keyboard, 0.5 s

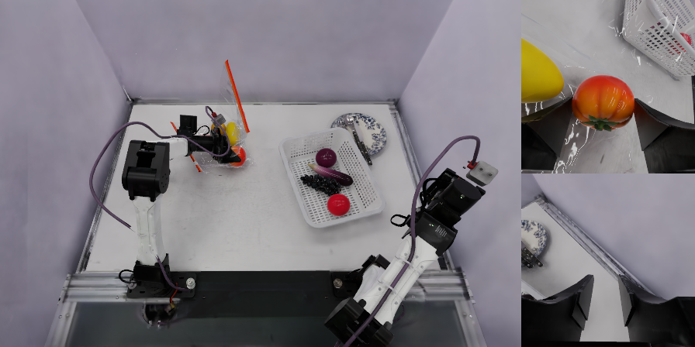R 492 698 361, 66 35 67, 71 0 -70, 34. L -105 893 625, 94 30 18, 33 -57 -75, 84. Camera 944, -1 86 52, 100 1 0

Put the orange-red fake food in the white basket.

L> d1 f1
